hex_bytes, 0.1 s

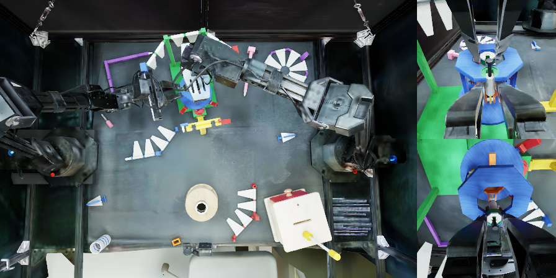R -43 699 225, -14 99 -2, 21 1 -98, 17. L -64 738 219, 97 13 21, 21 0 -98, 11. Camera 857, 2 100 9, 100 -2 0

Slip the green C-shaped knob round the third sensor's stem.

800800800800800800FFF800800800800800800FFF
